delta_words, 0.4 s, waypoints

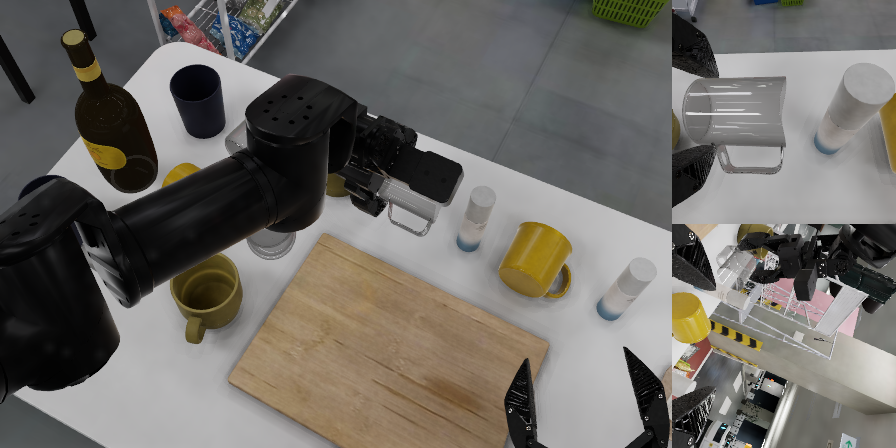R 245 677 251, -3 -11 99, 91 -41 -2, 92. L 83 794 540, 32 89 33, -45 45 -77, 65. Camera 837, 0 86 51, 100 0 0

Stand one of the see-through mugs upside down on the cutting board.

R left 11 up 9 away 18 tipaway 2 cw 3 tipright 21 L right 15 up 98 away 9 tipnear 5 ccw 5 tipright 6 close 41
